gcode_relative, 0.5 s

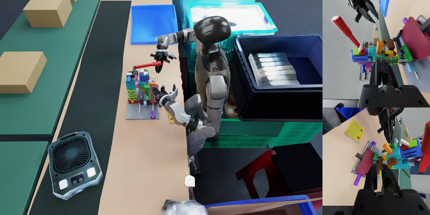R 234 -127 158, 23 82 -52, 68 25 69, 8. L 260 -5 150, 54 -84 -9, -5 8 -100, 0. Camera 260 737 948, -3 -61 -79, -100 5 0

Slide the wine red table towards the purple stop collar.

T1 G91 G1 X-19.7 Y6.8 Z-11.0 A-12.0 B-3.2 C7.2 S13.4
T2 G91 G1 X-0.2 Y-0.4 Z0.8 A0.0 B-0.1 C-0.1 S0.0
